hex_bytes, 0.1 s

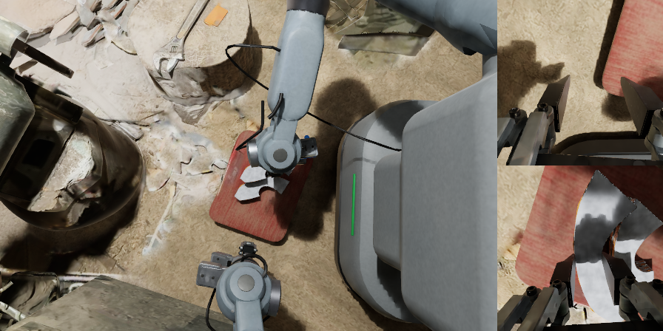R 53 929 89, 0 100 0, 14 0 -99, 27. L -16 850 -162, 0 100 0, 16 0 99, 49. Camera 1058, -1 100 9, 100 1 0

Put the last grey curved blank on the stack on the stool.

7B5880825800800800FFF80080080080080080082D
